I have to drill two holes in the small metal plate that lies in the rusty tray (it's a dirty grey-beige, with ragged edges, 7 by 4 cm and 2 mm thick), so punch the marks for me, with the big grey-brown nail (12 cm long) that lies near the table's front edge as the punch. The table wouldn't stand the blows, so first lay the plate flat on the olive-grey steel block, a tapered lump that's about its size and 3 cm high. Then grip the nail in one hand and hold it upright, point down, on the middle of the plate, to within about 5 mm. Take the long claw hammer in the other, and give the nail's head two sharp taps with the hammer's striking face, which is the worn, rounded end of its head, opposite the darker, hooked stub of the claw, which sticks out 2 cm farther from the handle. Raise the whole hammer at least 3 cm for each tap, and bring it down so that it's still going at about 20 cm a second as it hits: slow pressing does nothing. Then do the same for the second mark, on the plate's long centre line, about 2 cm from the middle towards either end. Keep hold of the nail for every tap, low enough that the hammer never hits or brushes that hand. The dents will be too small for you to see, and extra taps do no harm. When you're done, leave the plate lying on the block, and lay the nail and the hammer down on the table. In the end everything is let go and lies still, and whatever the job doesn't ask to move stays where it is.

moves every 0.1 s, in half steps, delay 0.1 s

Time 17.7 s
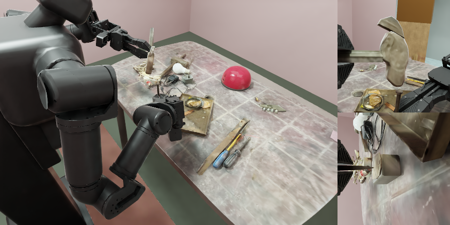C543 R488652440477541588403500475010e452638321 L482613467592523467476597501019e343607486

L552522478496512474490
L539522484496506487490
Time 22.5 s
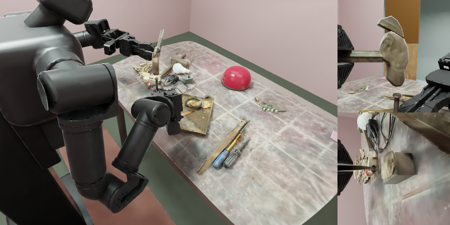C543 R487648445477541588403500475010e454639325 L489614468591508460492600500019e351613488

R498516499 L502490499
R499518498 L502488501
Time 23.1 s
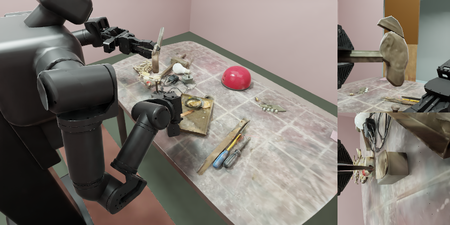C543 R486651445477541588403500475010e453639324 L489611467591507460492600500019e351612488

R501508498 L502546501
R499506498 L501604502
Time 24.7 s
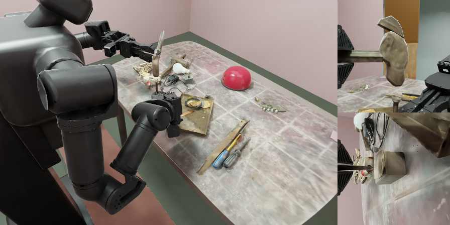C543 R486652445477541588403500475010e453639324 L489616467591507460492600501019e352614487

R499486498 L494482506
R499468498 L486462509
R520460483498496486491 L471466513501494510490
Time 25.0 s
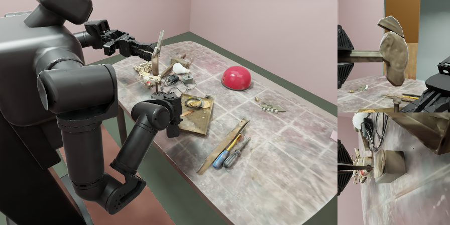C543 R486651444477542588403498475010e454639324 L488613468591507460492600500019e350612488

R538458467496494474491 L457482517502490520490
R547468454488490455491 L455502516502486533490
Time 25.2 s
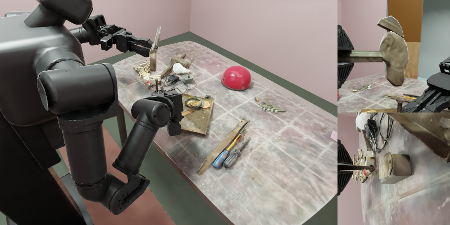C543 R487649443477543587403501474010e455638323 L486610469592510462489599500019e348610488

R542472452484486442491 L459514515500482542490
R534474454482480441491 L460522512499480544490
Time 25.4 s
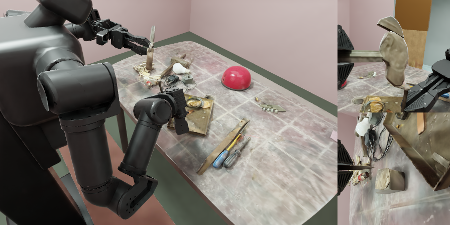C543 R494646436484552584406518470010e464636318 L480611472591525468473596498019e342604488

R528480456478478442491 L461522510499480544490
R529482458476476443491 L466526511497482545490
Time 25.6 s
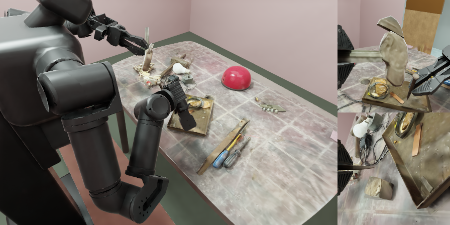C543 R497645431490562578414534462010e473631312 L476613473588540475457590495019e339601487

R524486457475472445491 L468528510495482544490
R524490457473470448491 L468532512493480544490
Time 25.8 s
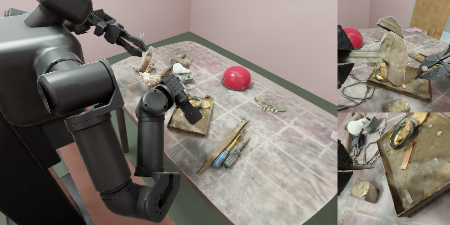C543 R500644427495568573422544454010e480627309 L473616474583551478447584491019e338599488

R522492456470470449491 L468534510491480545490
R523494458468468451491 L468536512490482543490
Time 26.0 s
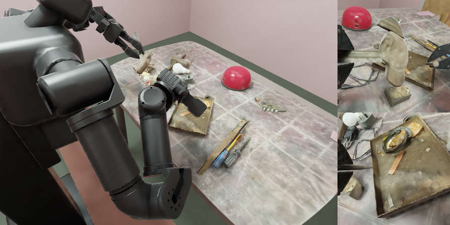C543 R502644422502576565437552442010e488621306 L469619475575563482434573483019e339595491

R523496458467466454491 L469542514490482543490
R526500456466464458491 L469548516488480543490
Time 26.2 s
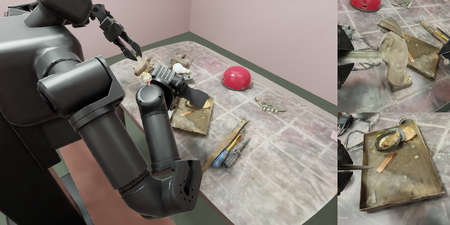C543 R505644417509582556453553430010e495615305 L466623476565574484425561475019e341589495

R524502457463464461491e552438499 L470550518488480541490
R528508454461464462491e547444504 L470558524486480542490
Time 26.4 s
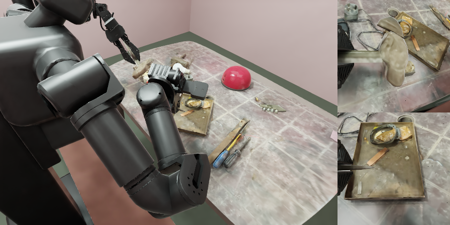C543 R507645411516588544475547415010e502608304 L462629476551584482417543464019e346573500

R526510454460462464491 L467564529484480545490
R526518450456462467491 L468578525482480543490
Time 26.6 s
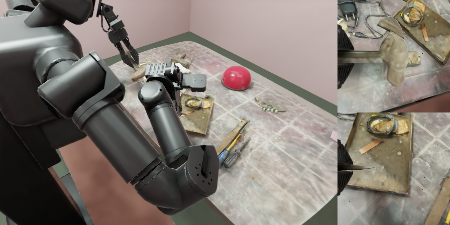C543 R510646406523591533492536407010e506602305 L459635477539590480415527456019e352558503

R526522450458462471491 L470586520481480539490
R529540443461466476491 L471598515480482536490
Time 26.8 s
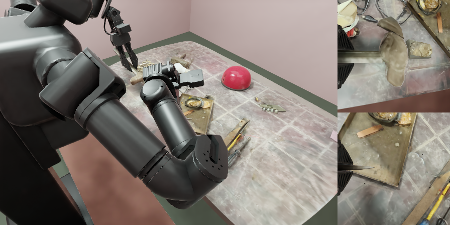C543 R512649401529593522508521403010e511595306 L456643479527593476415511448019e361551505

R527558439464472480491e509470495 L475606514480486531490
R513572452480486489491e496490487 L481600512489492518490
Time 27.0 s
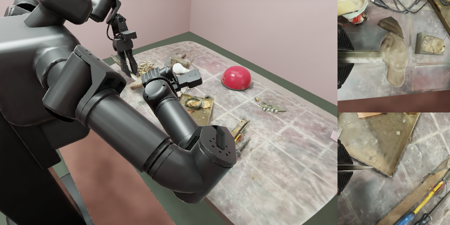C543 R515654395534593513521506402010e514590306 L453653480518594470418497443019e368550507

R504574465495494497491 L486588509497498505490
R497562476 L490564503
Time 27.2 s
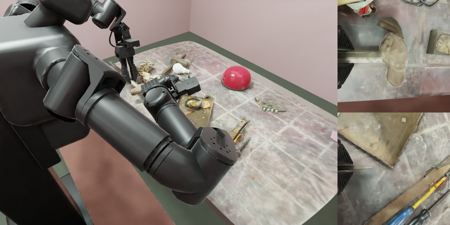C543 R516661391537592511525501403010e513589305 L452662481515594468420492441019e374553508

R494548481 L492546502
R494530494 L499528502
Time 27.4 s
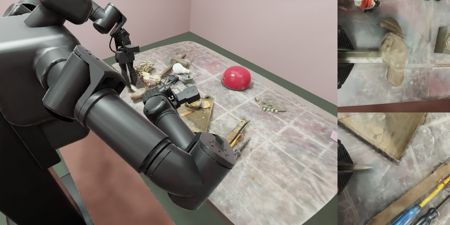C543 R516667388537592510525500403010e512590303 L451668481514594468420492441019e375555509

R493518498 L499520502
R497508503500500500526 L499510502500502500526
